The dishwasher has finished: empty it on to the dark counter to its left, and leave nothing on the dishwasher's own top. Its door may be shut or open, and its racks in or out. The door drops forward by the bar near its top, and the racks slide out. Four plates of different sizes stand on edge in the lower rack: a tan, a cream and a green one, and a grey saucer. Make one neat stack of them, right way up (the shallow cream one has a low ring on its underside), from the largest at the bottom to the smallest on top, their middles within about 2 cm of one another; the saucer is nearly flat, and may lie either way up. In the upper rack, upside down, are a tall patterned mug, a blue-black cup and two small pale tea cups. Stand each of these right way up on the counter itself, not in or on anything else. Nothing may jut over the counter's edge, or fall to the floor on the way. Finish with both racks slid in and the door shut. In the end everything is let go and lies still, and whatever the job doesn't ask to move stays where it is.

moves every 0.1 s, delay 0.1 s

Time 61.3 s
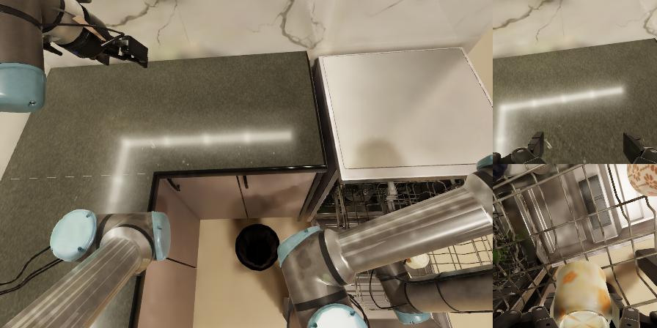C564 R588766293481597516466509406061 L424603367506589545599501485088

R501482506499520510490
R502474508498528514490
R503466510496534518490
R502458511495540521490
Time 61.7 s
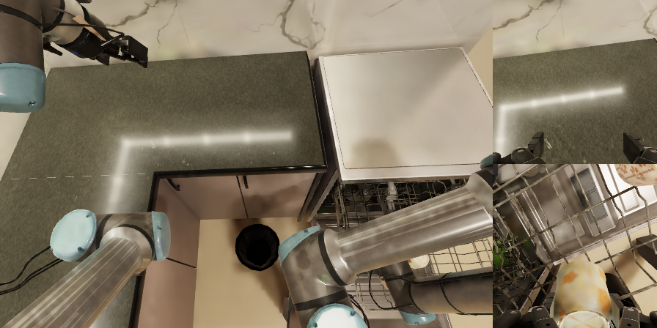C564 R589763294477596518453505412061 L424603367506589545599501485088

R501450511493544524490
R499444511492547526490
R498440511490548527490
R496437511489547527490
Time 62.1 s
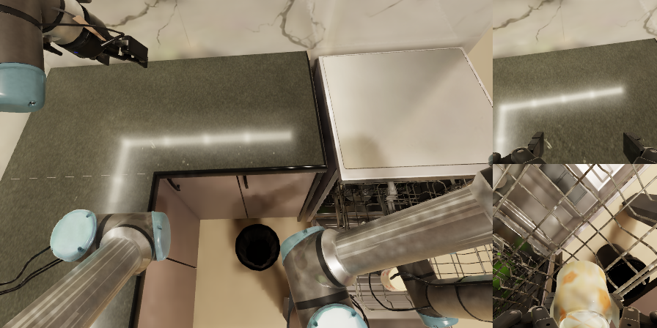C564 R589750297465590525423487438061 L424603367506589545599501485088

R495437510488545527490
R494440510489541525490
R494445508490536523490
R494454507491529519490
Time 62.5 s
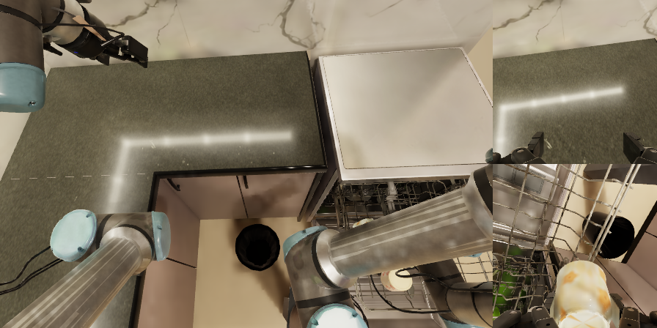C564 R588737299457585531412467467061 L424603367506589545599501485088

R496465505493521515490
R497477504495514510490
R499487502497508506490
R500493501499504503490
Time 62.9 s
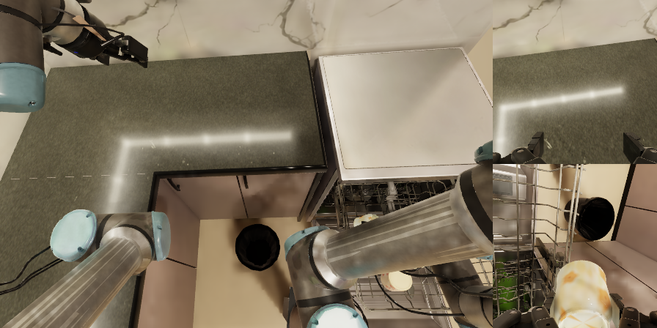C564 R586727300452580535413453488061 L424603367506589545599501485088

R500497501
hold
hold
R499498501500502501490
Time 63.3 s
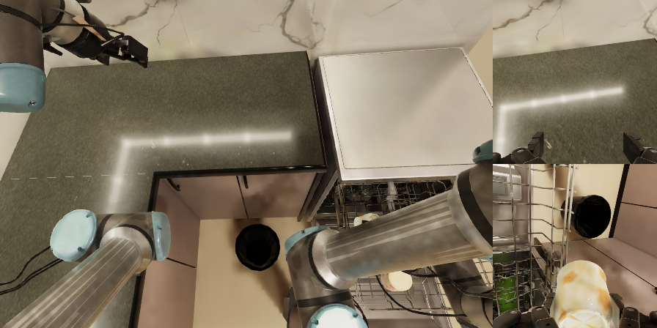C564 R586726300451580536413451490061 L424603367506589545599501485088

R496493501499505504490
R490486502498510508490
R482476504496516514490
R475466506494523520490
R468456508492529526490
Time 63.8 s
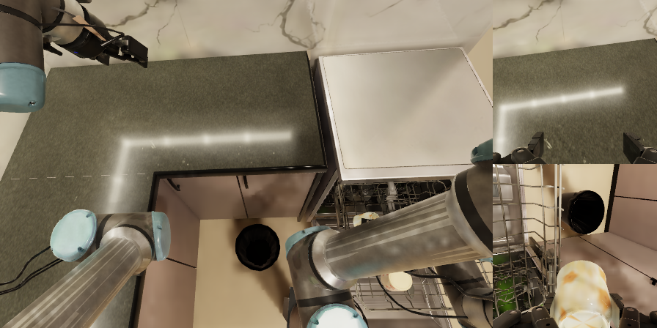C564 R584722301449576539417445499061 L424603367506589545599501485088

R463447510490535532490
R459439512487539538490
R456432514485542543490
R455426516484544548490
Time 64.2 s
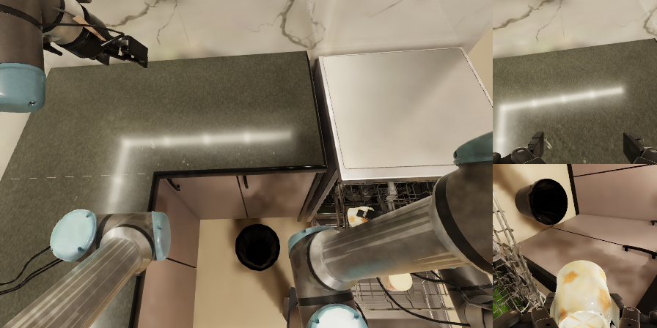C564 R575709304442565550439425526061 L424603367506589545599501485088

R456422518482545552490
R458420520481545555490
R461421521481544557490
R465422522481542558490
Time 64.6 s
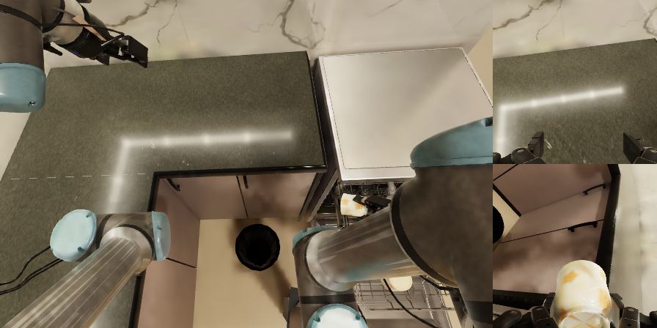C564 R565693308440549563483415550061 L424603367506589545599501485088

R469426521481539559490
R474431521482536558490
R479437520484533556490
R484444518486530552490
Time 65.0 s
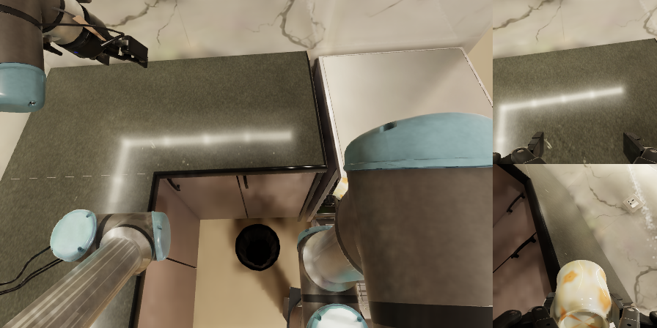C564 R557672314445528579548433557061 L424603367506589545599501485088

R487452516488526547490
R491461513490521541490
R493470510492517534490
R495479508494512525490
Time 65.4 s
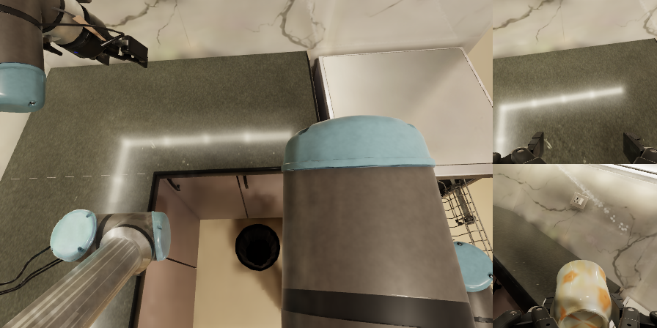C564 R555661318455516588579462548061 L424603367506589545599501485088

R497487505496507516490
R498493503498504509490
R499497501499502505490
hold
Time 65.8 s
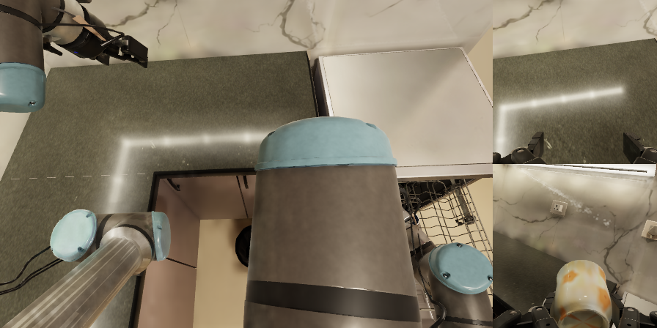C564 R554658319458513590586474544061 L424603367506589545599501485088

hold
hold
hold
L504502501499502499500
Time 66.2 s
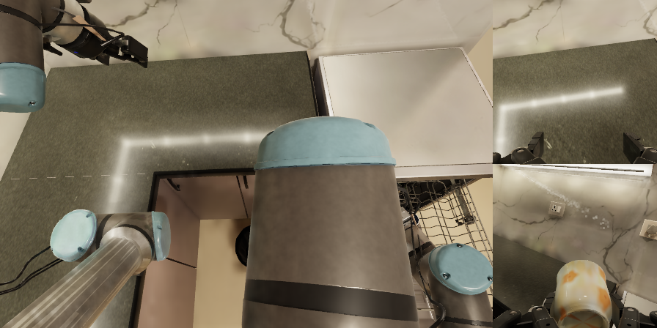C564 R554658319459513590587476543061 L424603367506589545599501485088

L516507503496506498500
L535515505491513495500
L559524507484521491500
L583533506478529487500
L606540501472536483500
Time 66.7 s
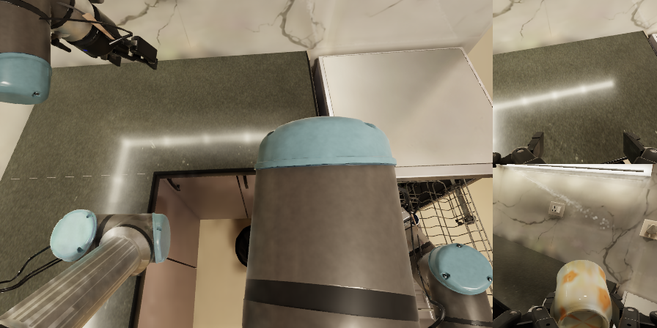C564 R554658319459512590587476543061 L434607369516592536596494473088

L626546493468541479500
L602536492474533483500
L613539483471534481500
L623541474468534479500
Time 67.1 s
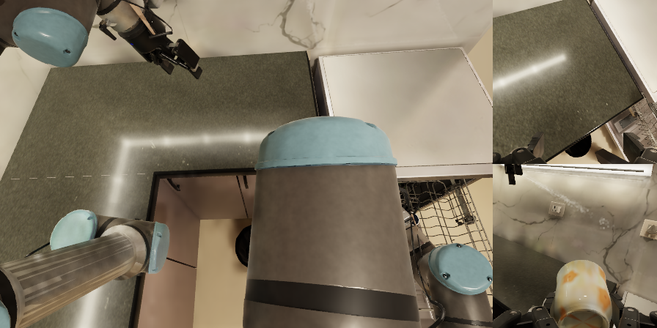C564 R554658319459512590587476543061 L457616368534594508583474451088

L599532477474527483500
L612536468470528480500
L620540459466528478500
L597532465473522483500
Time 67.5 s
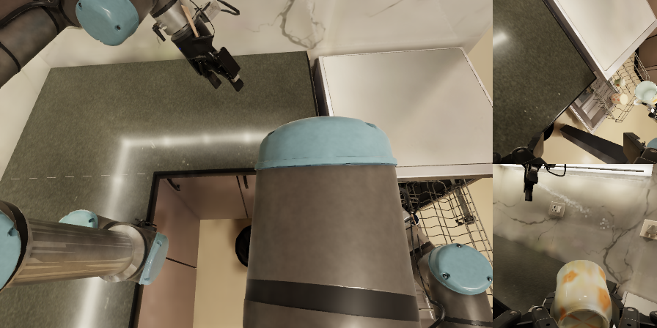C564 R554658319459512590587476543061 L484625361546585476564449442088

L607537458469522481500
L611541452468519481500
L588533461474515485500
L593538456472513486500
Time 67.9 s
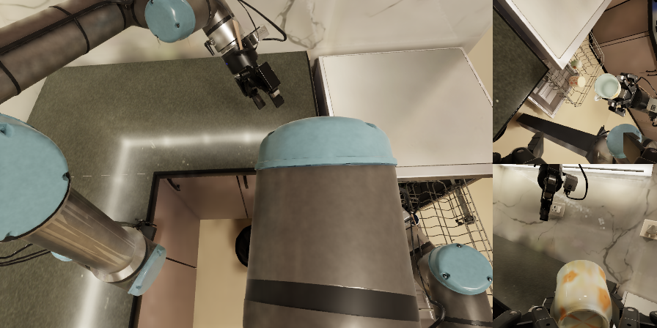C564 R554658319459512590587476543061 L509634351550567446543426448088

L592542454472511487500
L593546451472509488500
L587548451473507489500
L574544457477505492500
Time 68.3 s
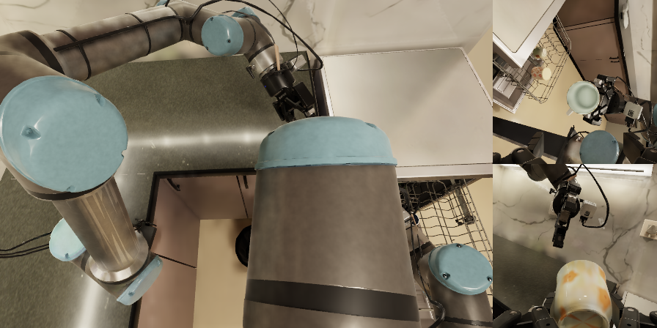C564 R554658319459512590587476543061 L534645338550544425528410466088

L555535467483503494500
L536523478489502496500
L521514487494501498500
L511507493497500499500
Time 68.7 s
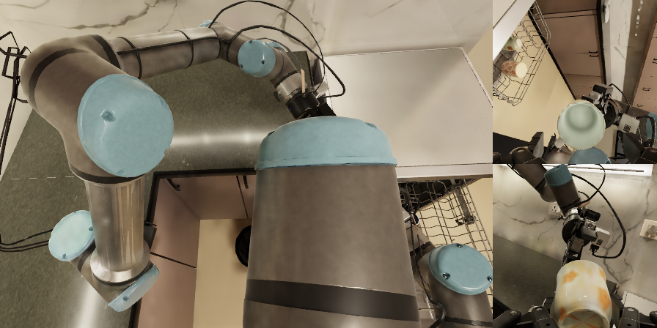C564 R554658319459512590587476543061 L546652330550532419524405478088

L505503497
L502501498
hold
hold
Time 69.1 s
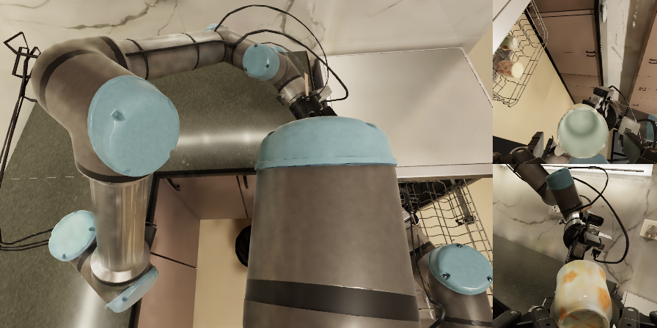C564 R554658319459512590587476543061 L548653329550530419523405479088

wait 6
L502501496500501500500
L504502491
L505502487500502500500
L505502488
L506503488
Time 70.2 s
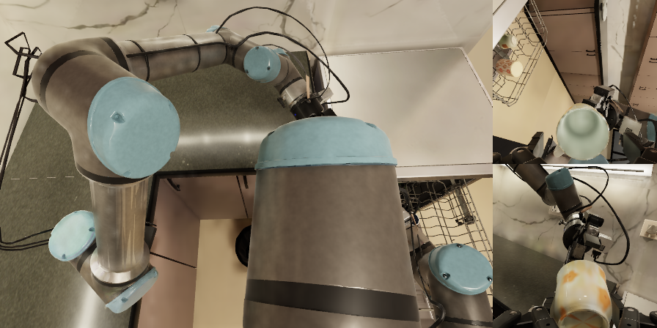C564 R554658319459512590587476543061 L548654327549530418523405479088

L506504489
L506504489
L507504489
L506504490
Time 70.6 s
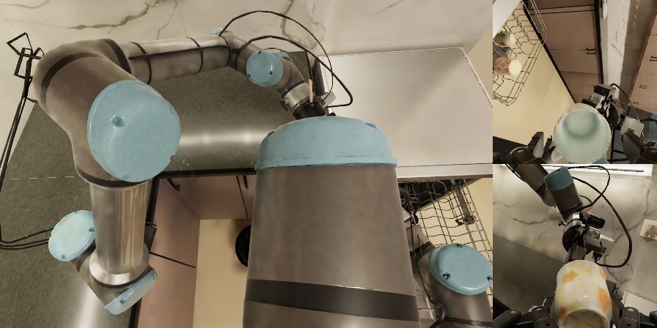C564 R554658319459512590587476543061 L550655324549530418523405479088

L506504490
L506504491
L505503492
L505503493
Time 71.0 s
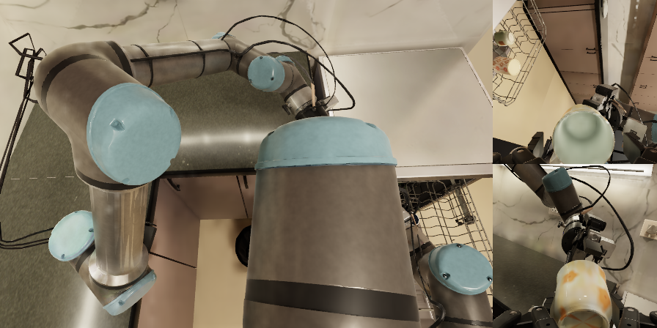C564 R554658319459512590587476543061 L551656322549530418523405479088

L504502494
L504502494
L503502495
L503502495
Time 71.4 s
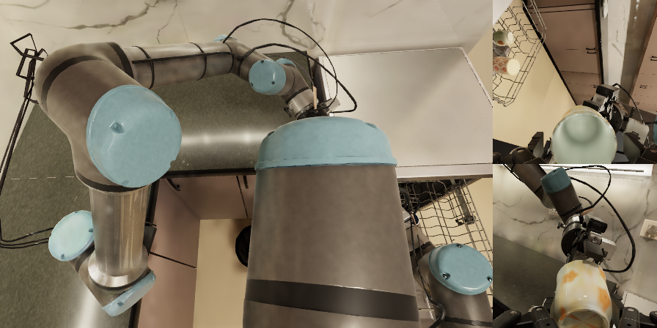C564 R554658319459512590587476543061 L552656320549530418523405479088

L503502496
L503501496
L503501496
L503501496
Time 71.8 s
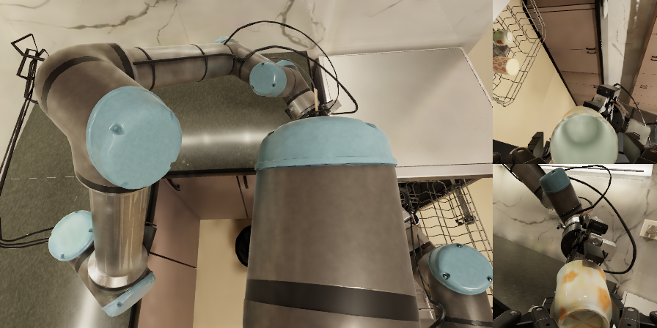C564 R554658319459512590587476543061 L552656319549530418523405479088

L502502496
L502502497
L502502497
L502501497
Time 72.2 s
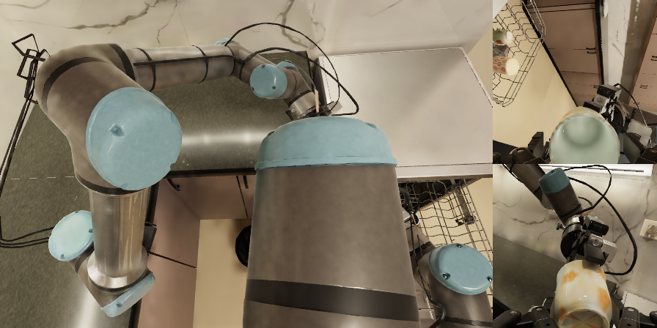C564 R554658319459512590587476543061 L553657319549530418523405479088

L503501496
L503501496
L502501497
L501501498
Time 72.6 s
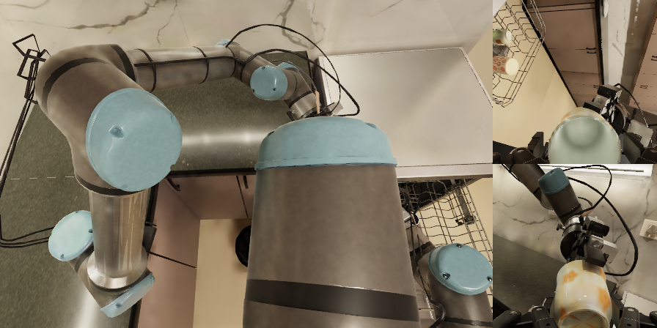C564 R554658319459512590587476543061 L553657318549530418523405479088

hold
hold
hold
L501500500500500500460
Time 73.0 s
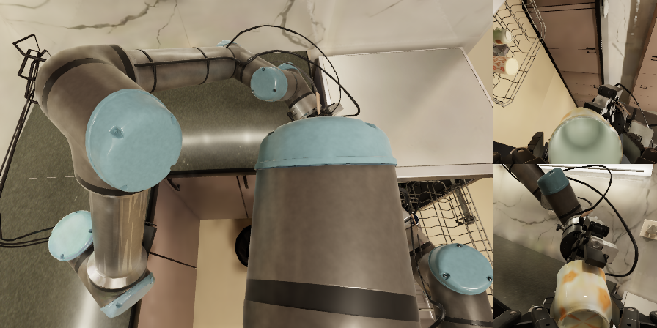C564 R554658319459512590587476543061 L553657317549530418523405479088

L501500500500500500460
L501500500500500500460
hold
L500500500500500500460
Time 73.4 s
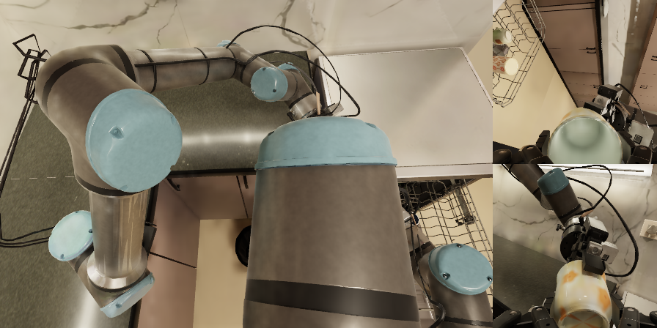C564 R554658319459512590587476543062 L554657317549530418523405479071

L500500500500500500460
L500500500500500500460
L500500500500500500460
hold
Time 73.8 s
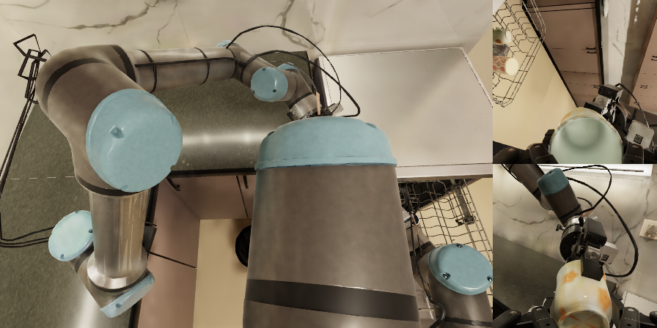C564 R554658319459512590587476543062 L554657317549530418523405479066

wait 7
R500500500500500500527
R500500500500500500527
R500500500500500500527
R500500500500500500527
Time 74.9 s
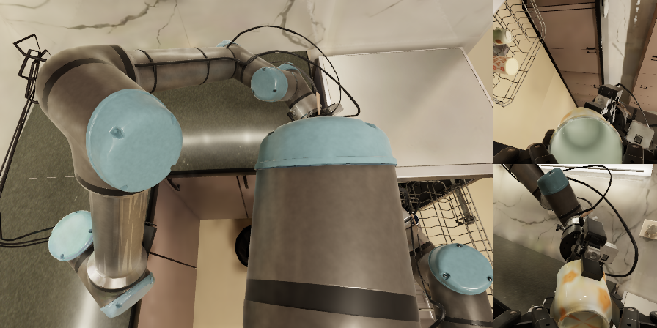C564 R554658319459512590587476543064 L554657317549530418523405479066

R500499501500500500522
R500499501500500500507
hold
hold
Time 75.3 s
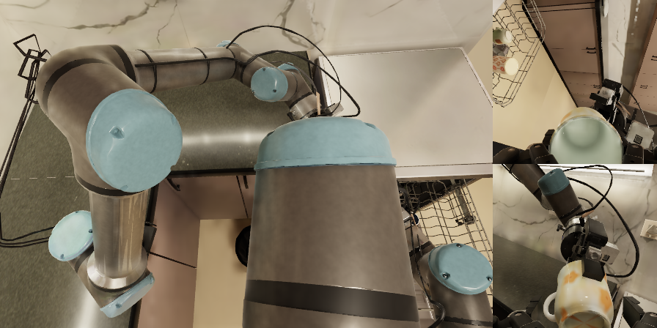C564 R554658319458512590587476543088 L554657317549530418523405479066

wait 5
R501500497 L499499503
R502500495 L497498505
R503500493 L496497507
R504500492 L495497508
R504499492 L495497508
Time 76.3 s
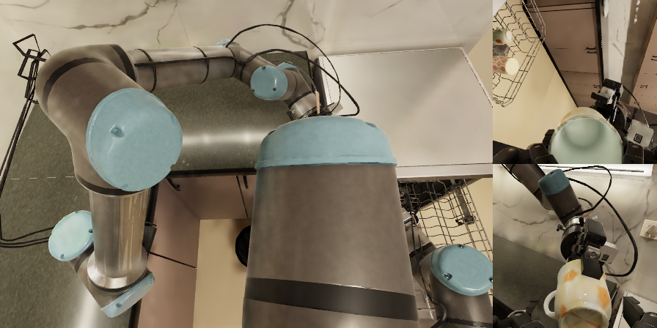C564 R554658318458513590587476543088 L553657318548530418523405479066

R504499493 L496497508
R504499493 L496497507
R503499494 L497497506
R503499494 L497498506
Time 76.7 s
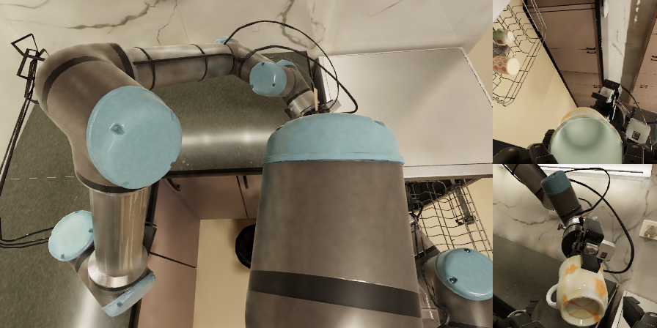C564 R555657316458513590587476543088 L552656320548530418523405479066

R502500495 L497498505
R502500496 L497498505
R502500496 L497498504
R502500496 L498498504
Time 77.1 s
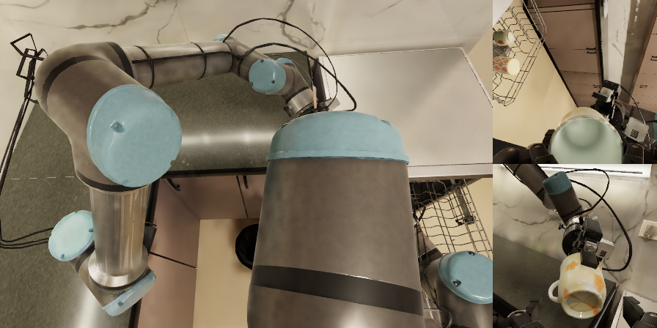C564 R556657315458513590587476543088 L551656321548530418523405479066

R502499496 L498498504
R502499496 L498498504
R502499496 L498498504
R502500496 L498499504
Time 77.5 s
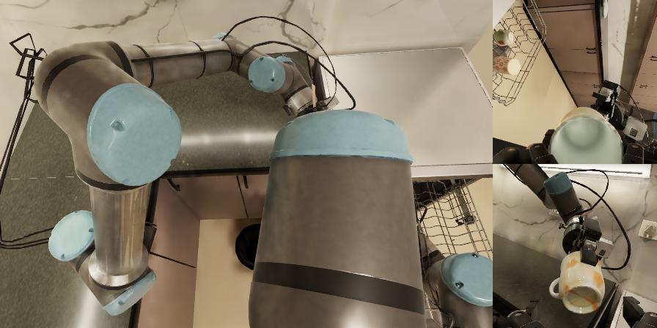C564 R556657314458513590587476543088 L551655322548530418523405479066

R502500497 L498499504
R502500497 L498499504
R502500497 L498499504
R502500497 L498499503
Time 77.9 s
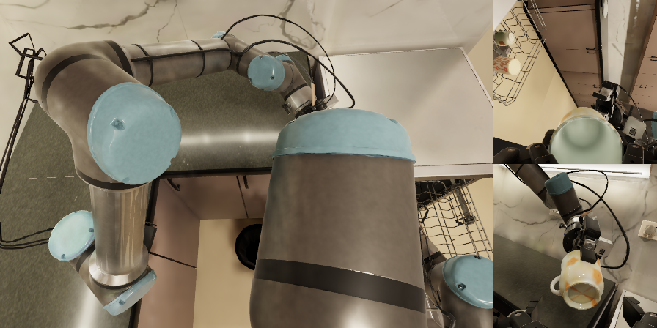C564 R556657313458513590587476543088 L550655323548530418523405479066

R501500498 L498499502
hold
hold
hold
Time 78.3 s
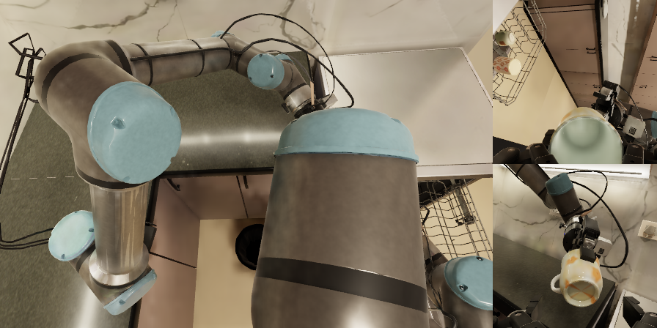C564 R557657313458513590587476543088 L550655323548530418523405479066

hold
L497501503502501499490
L489506512506502498490
L475514526513504496490
L458523543521506494490
L439534561529508493490
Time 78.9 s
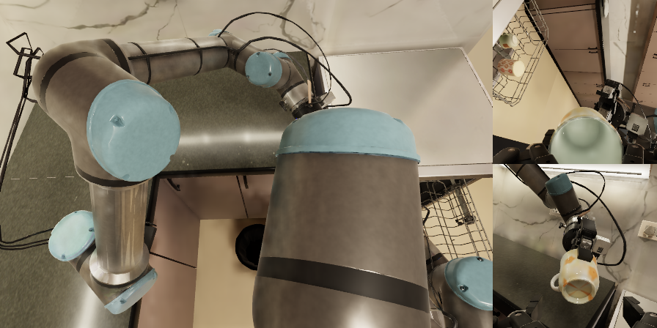C564 R557657313458513590587476543088 L546657328547534419520406472066

L421544580537510493490
L403551597543512495490
L421541579535510497490
L408544589538511500490
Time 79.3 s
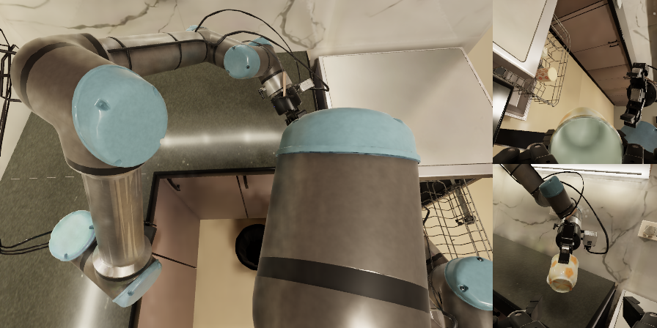C564 R557657313458513590587476543088 L531666344544552427512416448066

L393545598541512503490
L412535580533509503490
L394536591537510507490
L421525567527507506490
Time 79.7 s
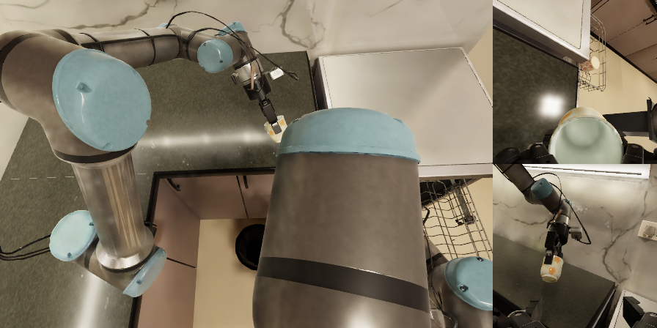C564 R557657313458513590587476543088 L506677369538574445505439421066

L400525579531508510490
L381523588534509514490
L401518572528507512490
L385514576529507516490
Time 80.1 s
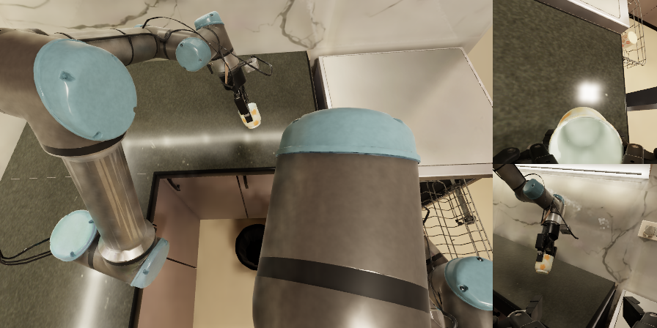C564 R557657313458513590587476543088 L486682386530587462503459409066

L377509574529507518490
L402505557522505515490
L397501554522505517490
L401497547519504517490
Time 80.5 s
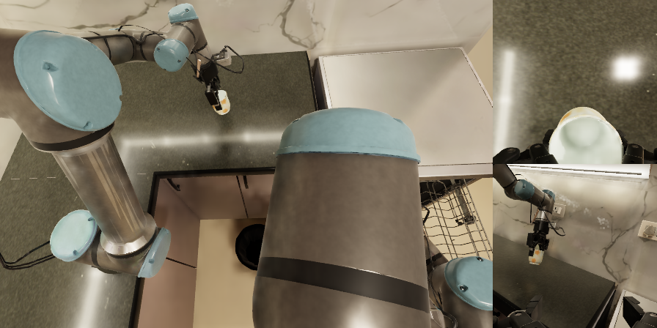C564 R557657313458512590587476543088 L456685406515598484501484401066

L407495541517503516490
L425494531513502514490
L449496520509501509490
L470497511505500506490
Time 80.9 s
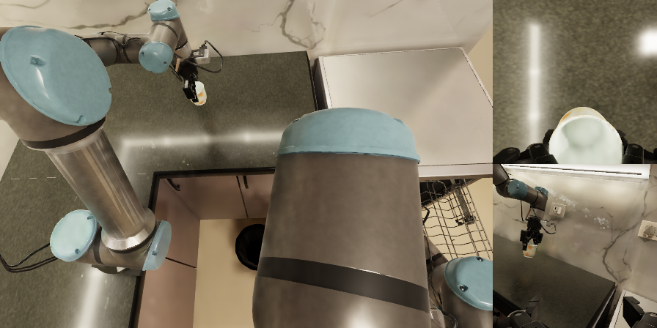C564 R557657313458512590587476543088 L436684416503600498500498400066

L484499505503500503490
L493499502
L497500501
hold
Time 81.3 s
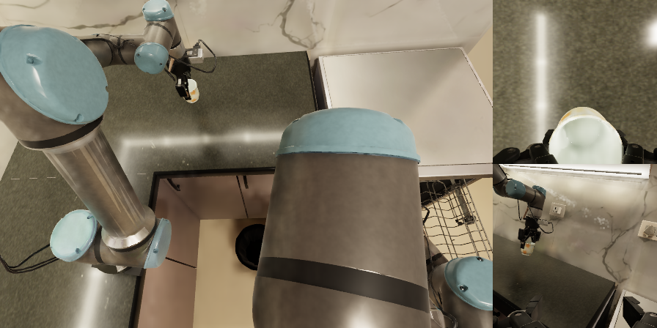C564 R557657313458513590587476543088 L432684417500600500500500400066

hold
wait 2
R501501499500499498500
R502504497500497495500
R506509493501493490500
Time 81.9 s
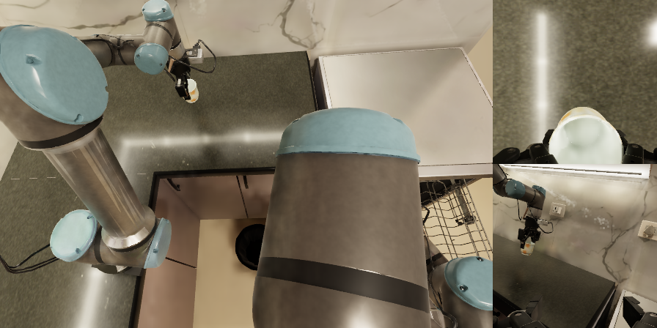C564 R557657313458513590587475544088 L432684417500600500500500400066

R510516489501488483500
R516524485502483477500
R523534481502477470500
R531544478503472465500
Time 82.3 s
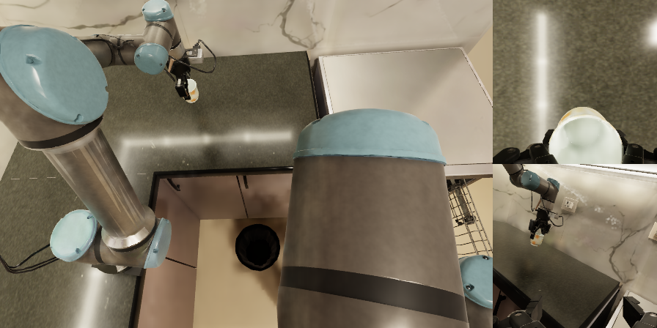C564 R559660311453518586579465551088 L432684417500600500500500400066

R540555476504467460500
R550567475505463456500
R561578476506459453500
R572589478507455451500
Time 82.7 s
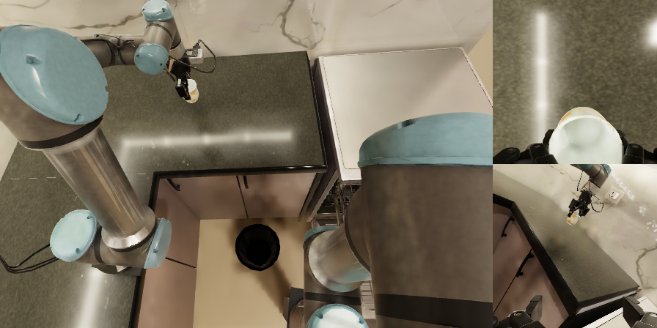C564 R569675304439536570543440568088 L432684417500600500500500400066

R582598482507452451500
R566578488505462462500
R572583492505461463500
R578588497505459462500
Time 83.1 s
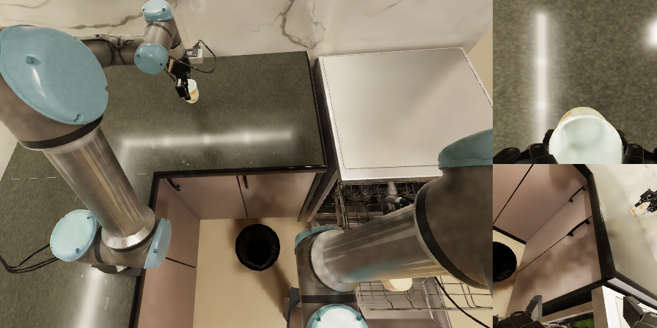C564 R586696299435558549492431571088 L432684417500600500500500400066

R589598502505454460500
R572579504504463468500
R577583509504461467500
R579586514503460467500
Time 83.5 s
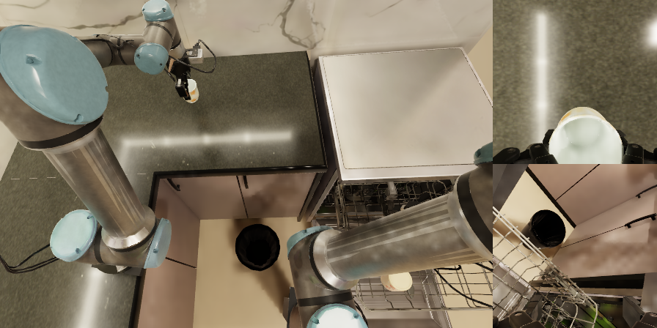C564 R605717299442576530449438559088 L432684417500600500500500400066

R584591519503458466500
R586593524502457465500
R582590528501458467500
R575583530500461469500
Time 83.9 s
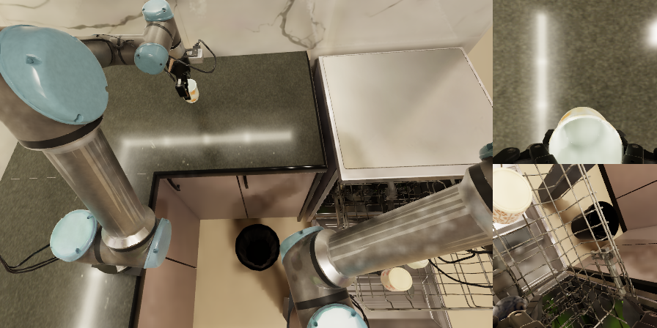C564 R625738303459590514417457534088 L432684417500600500500500400066

R565573530499465473500
R553562528499470477500
R541549523499476481500
R529535517499483487500
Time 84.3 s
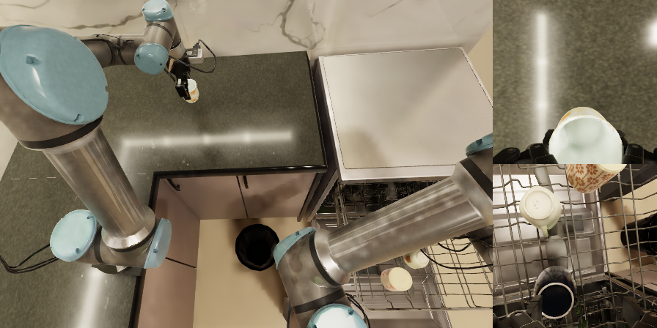C564 R639753309475597505404475511088 L432684417500600500500500400066

R518522511499489491500
R510513506499494495500
R505507503500497498500
R502504501
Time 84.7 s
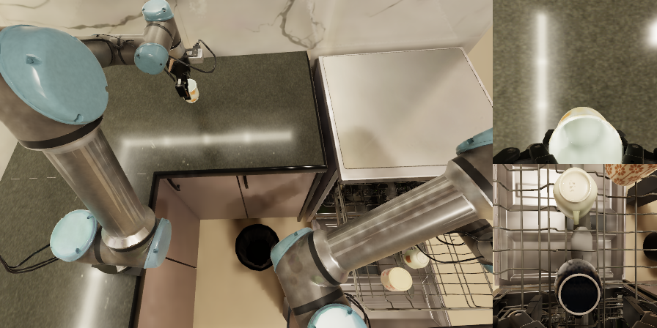C564 R645760312484599501401484500088 L432684417500600500500500400066

R501503501
R500502500
hold
hold
